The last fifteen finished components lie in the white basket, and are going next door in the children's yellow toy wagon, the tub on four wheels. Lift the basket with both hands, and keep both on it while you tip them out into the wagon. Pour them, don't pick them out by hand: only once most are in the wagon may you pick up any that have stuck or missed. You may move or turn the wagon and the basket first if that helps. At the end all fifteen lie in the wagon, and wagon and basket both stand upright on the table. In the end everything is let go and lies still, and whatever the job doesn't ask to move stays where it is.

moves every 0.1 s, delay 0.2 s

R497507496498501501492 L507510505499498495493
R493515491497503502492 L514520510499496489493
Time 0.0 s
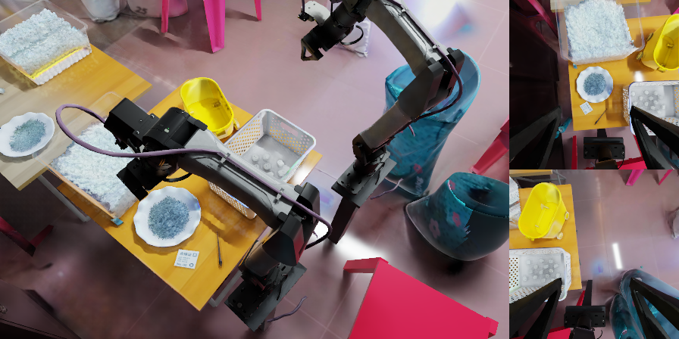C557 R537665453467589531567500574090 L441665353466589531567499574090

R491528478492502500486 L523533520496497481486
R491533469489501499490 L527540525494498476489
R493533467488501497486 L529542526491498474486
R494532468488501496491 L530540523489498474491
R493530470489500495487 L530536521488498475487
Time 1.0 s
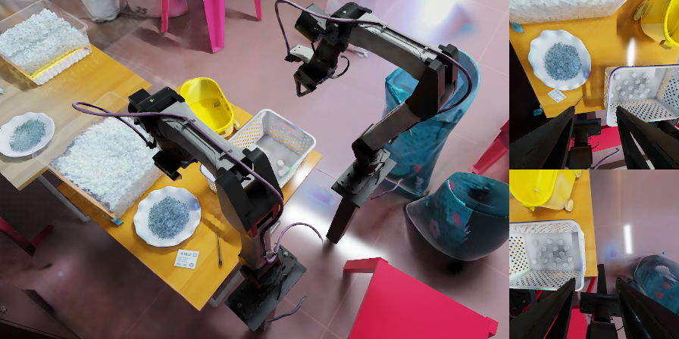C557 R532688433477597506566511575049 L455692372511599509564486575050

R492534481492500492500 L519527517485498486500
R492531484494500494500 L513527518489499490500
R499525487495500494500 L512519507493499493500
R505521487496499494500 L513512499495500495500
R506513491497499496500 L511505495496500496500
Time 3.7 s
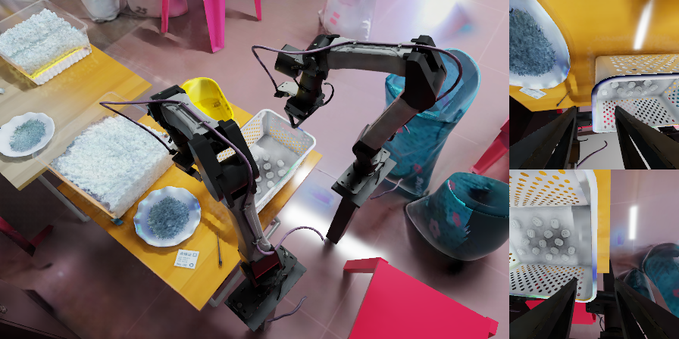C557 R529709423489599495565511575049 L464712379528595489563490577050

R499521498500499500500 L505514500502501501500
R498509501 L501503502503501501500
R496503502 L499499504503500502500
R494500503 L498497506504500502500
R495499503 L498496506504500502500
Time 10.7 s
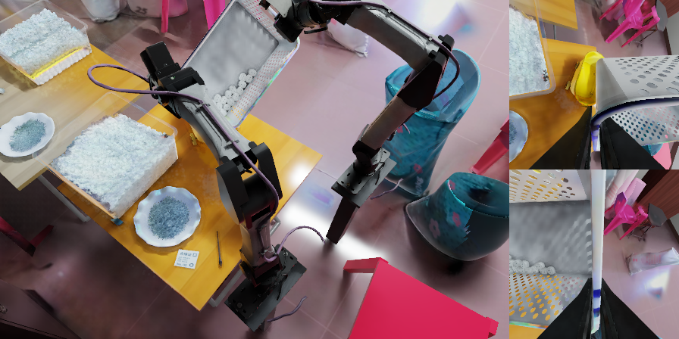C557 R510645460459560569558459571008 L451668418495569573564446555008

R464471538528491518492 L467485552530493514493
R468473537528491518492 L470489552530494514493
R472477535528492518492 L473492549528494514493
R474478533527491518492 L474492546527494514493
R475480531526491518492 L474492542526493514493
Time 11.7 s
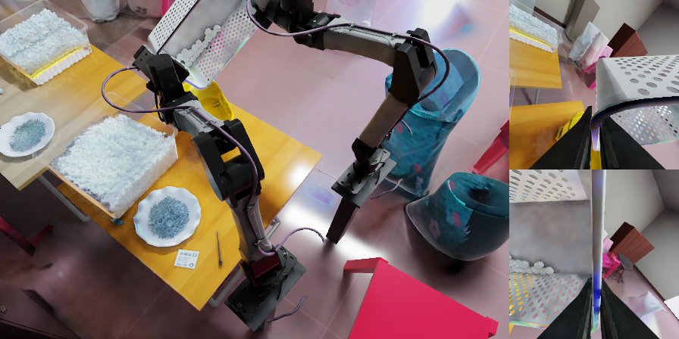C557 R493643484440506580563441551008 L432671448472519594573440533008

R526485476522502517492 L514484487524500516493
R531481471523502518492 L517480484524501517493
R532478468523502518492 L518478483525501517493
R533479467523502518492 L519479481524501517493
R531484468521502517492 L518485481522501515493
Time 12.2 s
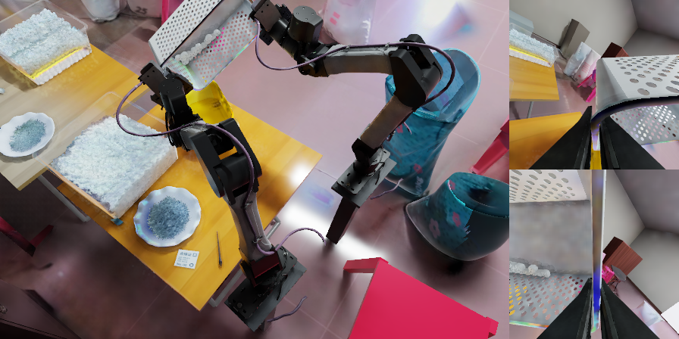C557 R498647476439483577569441541008 L434673444469497595579444524008

R530489469520502516492 L518490481520501514493
R521501477513500510492 L515502486513501510493
R513513484507499505492 L512513491506501506493
R508510492503499503492 L508512494503501504493
R504507495 L506509495
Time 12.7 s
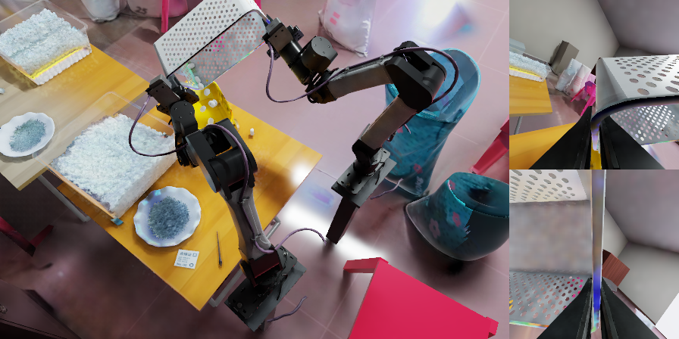C557 R504649466442464573575441530008 L437674439471477593585449514008

R503503497 L505505496
R503502498501498502492 L505503496
R503503498 L505505496
R503504499 L505505496
R502503499 L504505497
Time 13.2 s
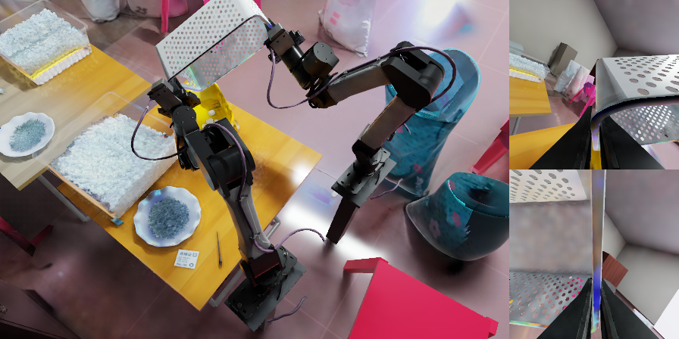C557 R505650465443463573576441529008 L438675439472476593585449513008

L503503499
L502502500
L502501500
L502501500
hold
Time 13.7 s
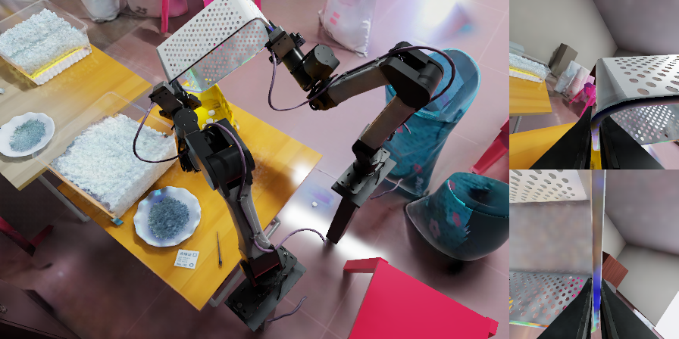C557 R505651464442462572575441530008 L438676438471475593585450513008

hold
hold
hold
R500509502493501495492 L503508499493501497493
R499519504487503490492 L505515498488503494493
R503516499483505487492 L509513491483504491493
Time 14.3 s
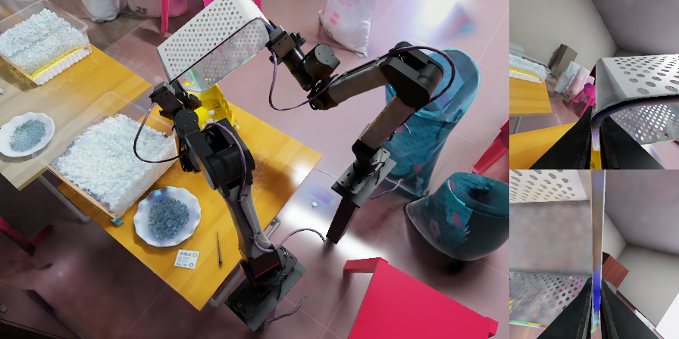C557 R505652465442463572575441530008 L438677438471476593585450513008

R507508492482506486492 L512503485481504490493
R509496486483506487492 L513493478482503490493
R509491484484506487492 L512490476482503490493
R509495484483506485492 L513496474480503489493
R511500484482506485492 L515504472477503487493
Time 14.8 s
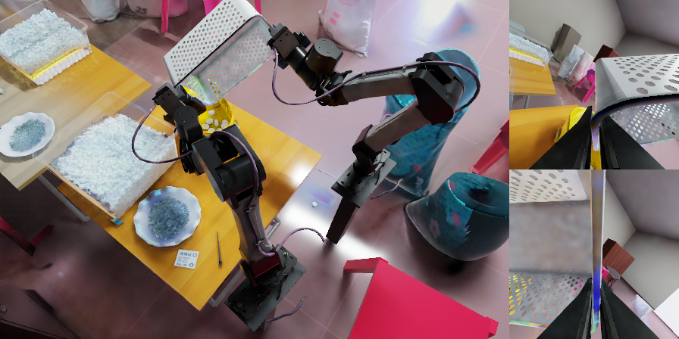C557 R509652461443484580571441538008 L443678433475496597581445519008

R514503483481507484492 L518508469476503487493
R516503481481507484492 L519509467475503486493
R518504480481507484492 L521510465475504486493
R520504480480507485492 L522508465475504487493
R522504480481507486492 L522506464474504488493
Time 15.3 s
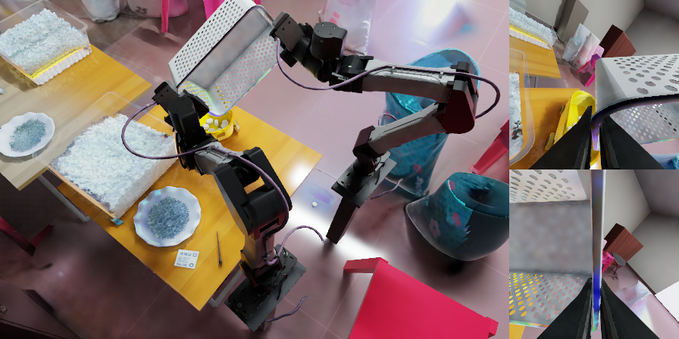C557 R512648454446509584565442548008 L449676422480520596575440528008

R524504479481507487492 L523503462474504488493
R522507477480506488492 L522505459473504488493
R521511476478505488492 L522509455472503488493
R521516474476505487492 L523513452471503487493
R522519471475504488492 L524514449469503487493
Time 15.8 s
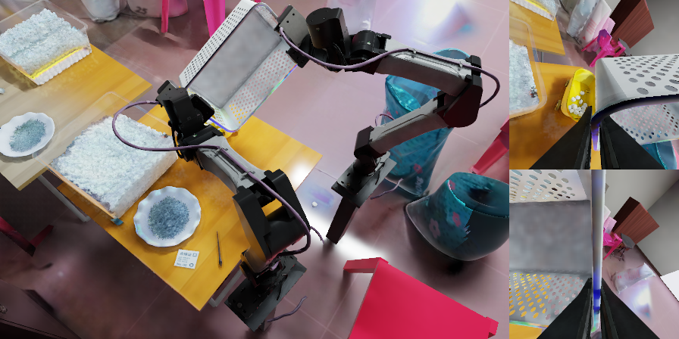C557 R518647447454535582563448558008 L456674412490545589570440538008

R521523469474504489492 L523515448469503489493
R521526468473504490492 L522516446468502490493
R518530469472503490492 L521519449468502490493
R516533470472503491492 L518521452469502490493
R512530475477502493492 L513519461473502492493
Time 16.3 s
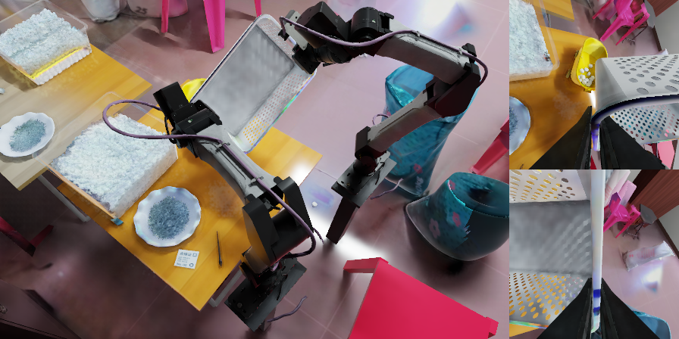C557 R524654437465564568561460569008 L463677398502571570566446552008

R508526479480501494492 L510515467477500494493
R504516487487500497492 L506508477484499497493
R500509492493499498492 L502503485490498498493
R498504495496498500492 L500499489493497500493
R497502497 L500498491495497500493
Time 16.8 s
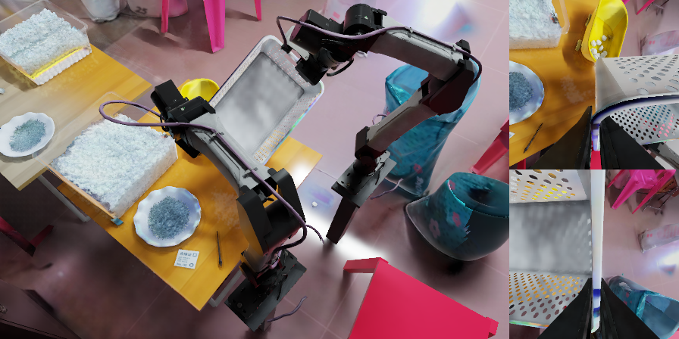C557 R528663431472579554561471574008 L466682391511584554565453560008

R497501498 L499498490495497500493
R497500498 L499498491495497500493
R497500498 L499498492496497500493
R497500498 L499498491496496500493
R497499499 L500498492496496500493
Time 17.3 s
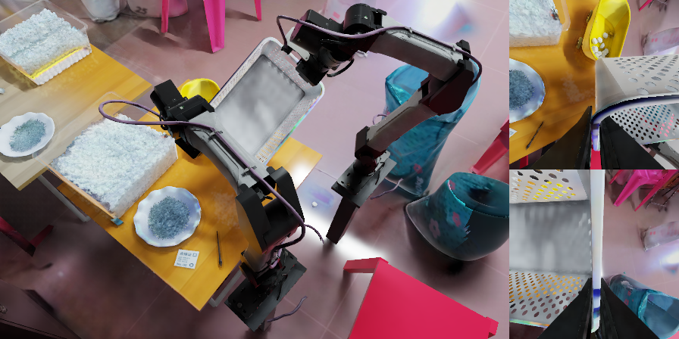C557 R528664431472581552562473574008 L466683390511584552565454560008

R497499499 L500498493497497500493
R498499499 L501499495498497500493
R498499500 L501499496
R498498501 L501499497
R498498501 L500499498
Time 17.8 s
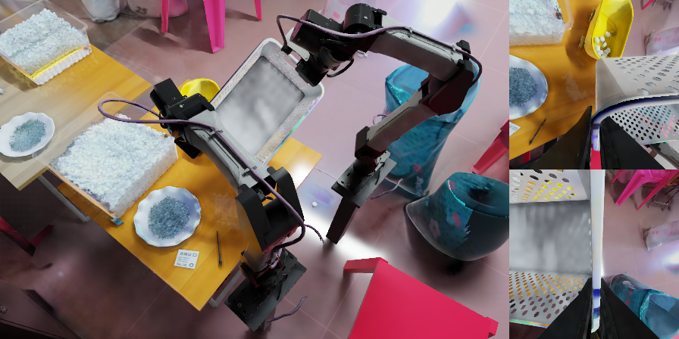C557 R527664430472581551561474575008 L466682389510586551565456562008

R499498501
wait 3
R503508494495501498492 L505507491494501497493
R505518487489501496492 L509513482487501495493
R506531481481501495492 L511520474479502494493
R506543476475502495492 L513526469473504492493
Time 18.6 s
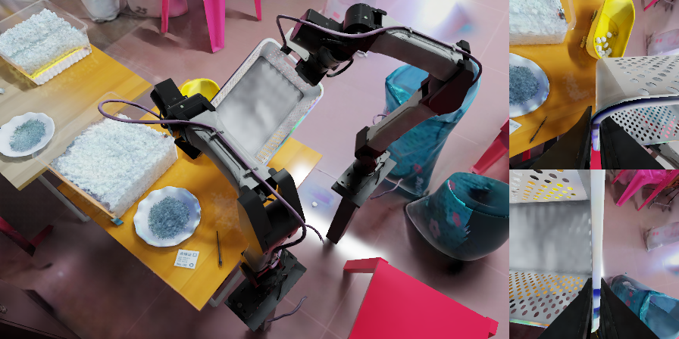C557 R527665430472582549560475576008 L466682387510587549564457564008

R506551476472502494492 L513532472470504490493
R505553476471501494492 L512534474470504490493
R501555481472500495492 L509535479470503490493
R496556484472500495492 L505536482470503491493
R492558491474500496492 L498538492473502492493
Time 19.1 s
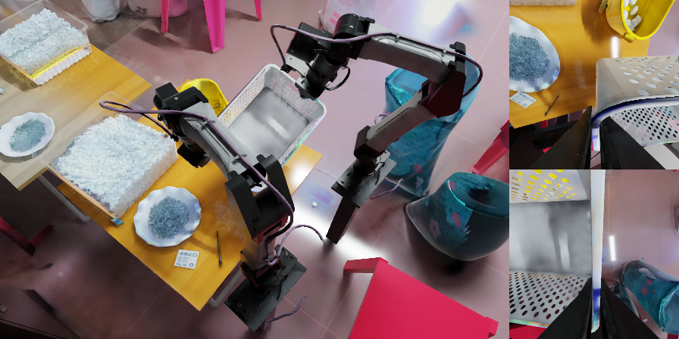C557 R530683423480596522562495578008 L469692378518596519563474573008

R490558496477500495492 L493540500477502493493
R494552497484501496492 L495540503484501495493
R499545497489501497492 L499540503490501496493
R505537495494501497492 L505536500494500496493
R509533496496501496492 L509536499496500495493
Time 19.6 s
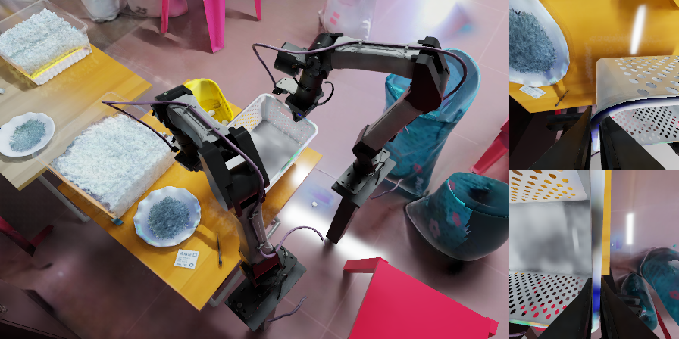C557 R527706422486599498564510576008 L465707378523597494564489576008

R512528495496501495492 L510533498497500495493
R513524496497501494492 L511530498497500495493
R515518495497501493492 L511523497496500494493
R517514494496502492492 L512519495495501493493
R518510494496502492492 L512515495495501493493
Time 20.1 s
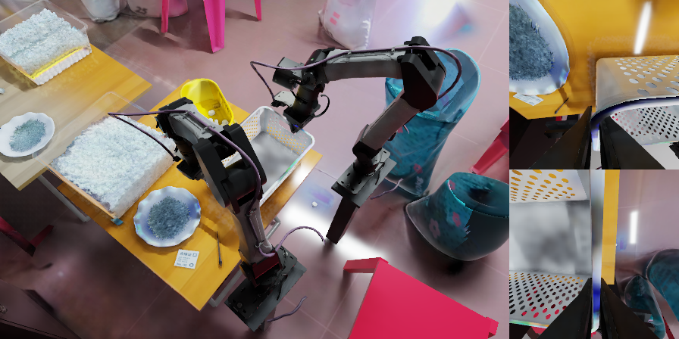C557 R527716422486599496563512576008 L465716377523597492564491577008

R518507493496501492492 L513512495495501493493
R518507493496501492540 L513511495495501493540
R518507493496501492540 L513511495495500493540
R521507492496501491529 L512511494496501493530
R528509489494502488500 L507509493497500494500
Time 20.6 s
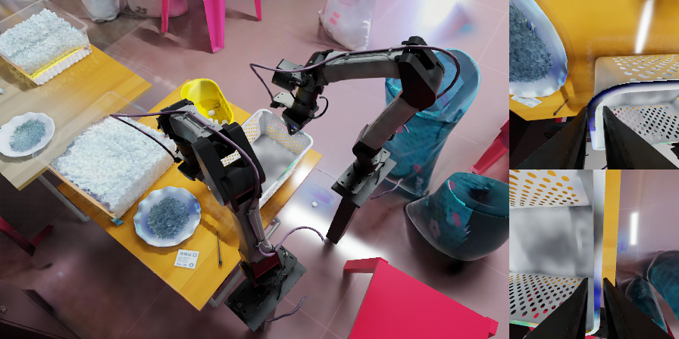C557 R524716423481598498563513577045 L466717378524597490564492576046

R530509489494502487500 L505507494498500495500
R528507489494502488500 L502503498500500496500
R524504490495501489500
R521503492496501491500
R518490495497501492500 L497488501
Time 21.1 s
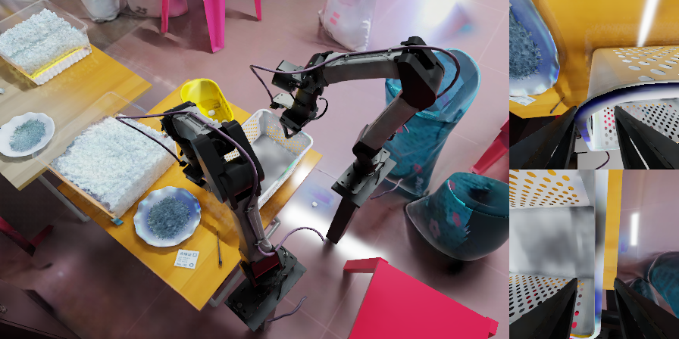C557 R526718422485599496563513576048 L469720376528595488563491577048

R515477497498501494500 L493476503
R517459503500503495500 L485459508504504507500
R518446509502505495500 L479449512507507513500
R519451522505508497500 L477450520512509521500
R519462532507510498500 L475452528518510529500
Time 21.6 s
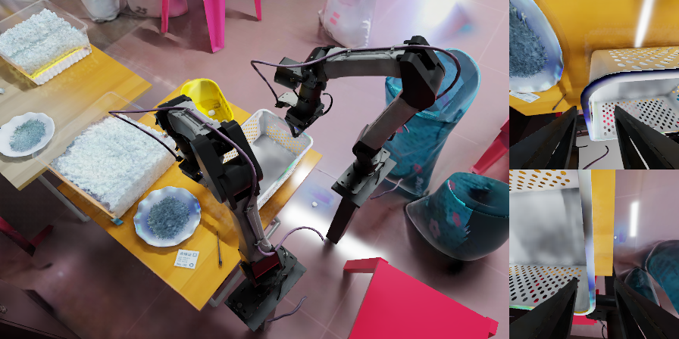C557 R531710422492599493567511573048 L465712379527596490565489575048

R517476546509512500500 L479453533523509532500
R511481556511512502500 L480453540526509533500
R510486564512511502500 L481455543527508531500
R510490568512511501500 L482457544526506530500
R512495570511510500500 L486459543524505526500
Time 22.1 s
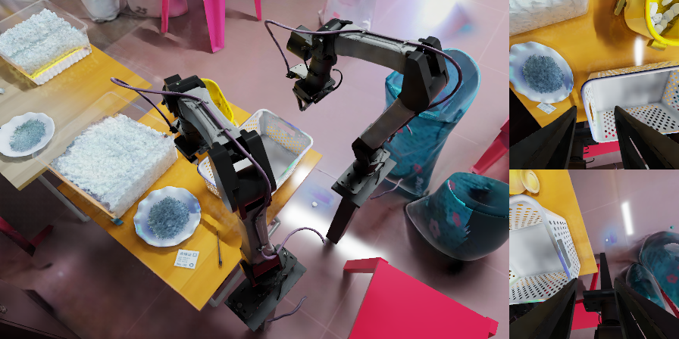C557 R538701439491600502581506558048 L461697389498599511575494565048

R513497572510509500500 L489458541522504524500
R511500563508505500500 L492462532516502517500
R509501553506502501500 L495466522510501511500
R506501535504500500500 L493466522510500508500
R506499523502500500500 L492467524510500507500
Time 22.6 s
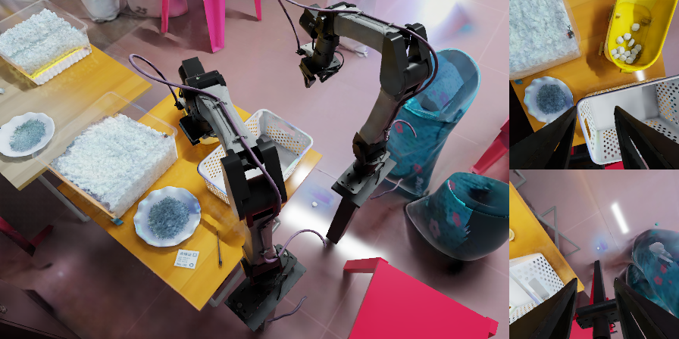C557 R544704462494599508590502544048 L461689399482595526581499559048

R502496514 L493479520508500506500
R500494510503499501500 L494486515506500505500
R497493508503498501500 L495488511505499505500
R497493508503498501500 L495488511505499505500
R498493508503498500500 L495487511506499505500
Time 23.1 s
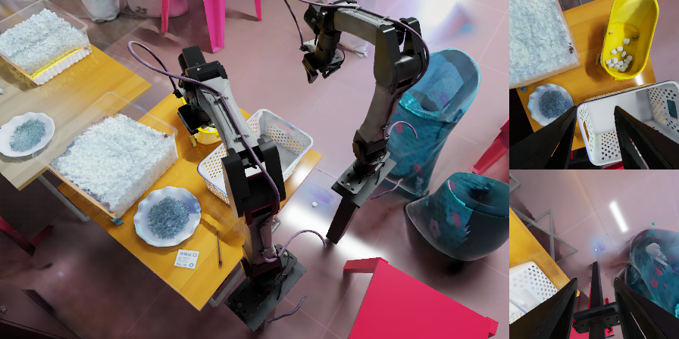C557 R547705466495600508591502542048 L460684402480593530581498558048

R497493508503498500500 L494487511506499505500
R498495506 L494487511506499505500
R499497503 L495489509505499504500
L497493506504499503500
L498496503
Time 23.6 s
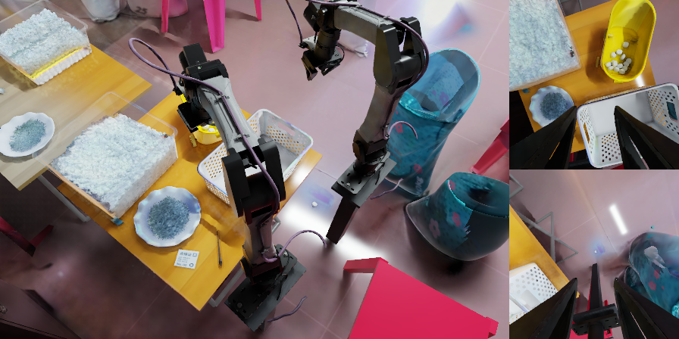C557 R546704468494599510590501543048 L459682404477592532581500558048

hold
hold
hold
L501500498
L501500498
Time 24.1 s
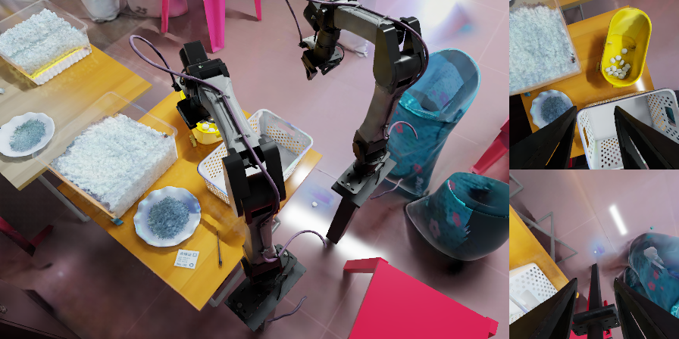C557 R546703469494599510590501544048 L458681405476591534581500559048

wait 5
R498512505502501501500
R496524511503500502500
R497550511502501501500
R499571508499501500500
R502581503498501500500
R503580503499501500500
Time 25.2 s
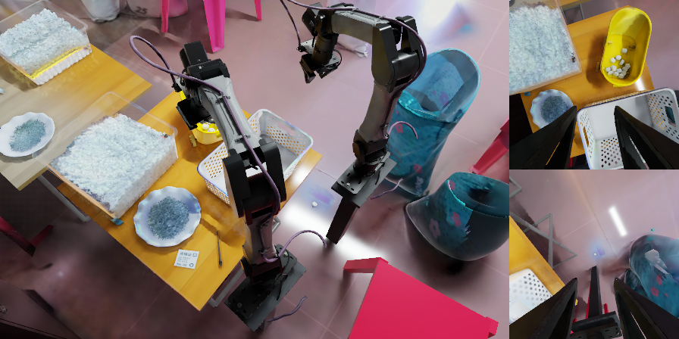C557 R545715469495599509590501544048 L458681405476591534581500559048

R503577502501501501500
R503575501502501501500
R505576497502501501500
R506576494501501501500
R507575492501501501500
